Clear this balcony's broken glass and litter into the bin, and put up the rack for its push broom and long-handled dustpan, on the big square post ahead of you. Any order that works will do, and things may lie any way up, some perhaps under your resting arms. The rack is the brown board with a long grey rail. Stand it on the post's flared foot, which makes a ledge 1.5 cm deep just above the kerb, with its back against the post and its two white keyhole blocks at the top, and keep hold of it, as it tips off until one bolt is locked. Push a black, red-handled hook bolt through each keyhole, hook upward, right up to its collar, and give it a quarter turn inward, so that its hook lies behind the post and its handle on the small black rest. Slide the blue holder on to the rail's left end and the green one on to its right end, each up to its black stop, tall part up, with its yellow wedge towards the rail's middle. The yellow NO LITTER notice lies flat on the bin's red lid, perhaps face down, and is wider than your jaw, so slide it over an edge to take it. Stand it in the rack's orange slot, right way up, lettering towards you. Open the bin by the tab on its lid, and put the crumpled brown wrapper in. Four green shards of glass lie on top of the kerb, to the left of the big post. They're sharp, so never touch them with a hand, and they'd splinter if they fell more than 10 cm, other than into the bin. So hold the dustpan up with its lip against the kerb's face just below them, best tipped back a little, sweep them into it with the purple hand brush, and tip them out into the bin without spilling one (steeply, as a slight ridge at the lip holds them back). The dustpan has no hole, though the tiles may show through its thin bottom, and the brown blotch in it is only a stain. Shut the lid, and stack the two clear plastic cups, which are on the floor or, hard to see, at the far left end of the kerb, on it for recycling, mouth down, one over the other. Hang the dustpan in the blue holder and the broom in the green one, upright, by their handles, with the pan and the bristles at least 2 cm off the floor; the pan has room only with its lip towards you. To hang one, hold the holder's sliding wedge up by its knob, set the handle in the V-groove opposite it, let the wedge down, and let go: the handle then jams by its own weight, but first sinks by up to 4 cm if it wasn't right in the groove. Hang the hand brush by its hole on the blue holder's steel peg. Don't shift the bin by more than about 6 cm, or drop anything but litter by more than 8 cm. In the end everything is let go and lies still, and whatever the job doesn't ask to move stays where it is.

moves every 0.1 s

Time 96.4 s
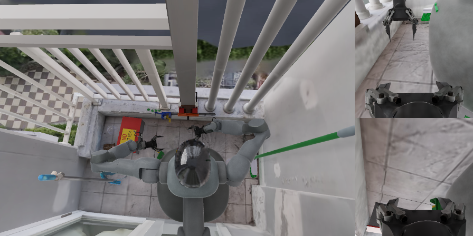C575 R495926327428569492522512403084e607809309 L449924311579558517514510402096e366799263

L477512479499516506500
L476511476498517505500
L483507487499510504500
L483507488499509504500
L479509479498514504500
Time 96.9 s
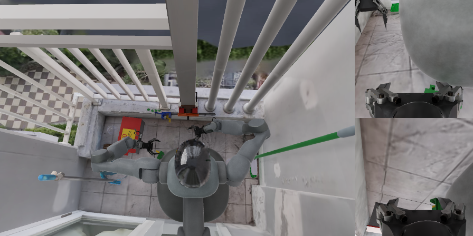C575 R495926327428569492522512403084e607809309 L438929299575566493485507401096e366799263

L481507486499510504500
L486507489499509503500
L486508485498511503500
L487508489499510503500
L491506492499506502500
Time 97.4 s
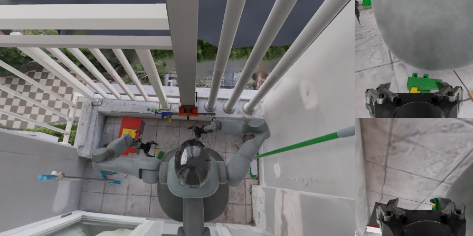C575 R495926327428569492522512403084e607809309 L431933292569569479467504406096e367801265

L494505493499506502500
L494505492499507502500
L496504495499505502500e502507498
L495505494499505502500e502507497
L496505495499505501500
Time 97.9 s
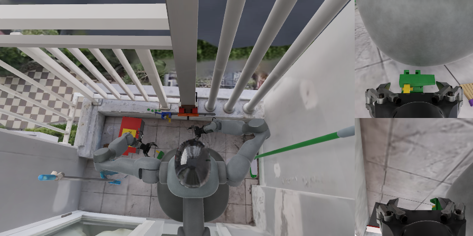C575 R495926327428569492522512403084e607809309 L429935289564571471458501409096e368804265

L496504495499505501500
L495504496500504501500
L497502498
L498501499
hold
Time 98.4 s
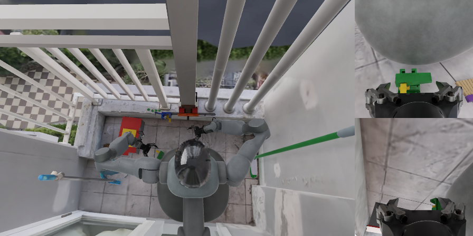C575 R495926327428569492522512403084e607809309 L428936287562571467453500412096e369805266

hold
L502504498
L505507496
L507508495498500500500
L503505496
L502505498
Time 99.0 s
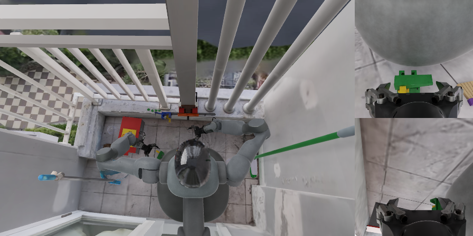C575 R495926327428569492522512403084e607809309 L431939286562571466452499412096e370808266

L501505499
L504506497
L504506496
L503506496
L501503498
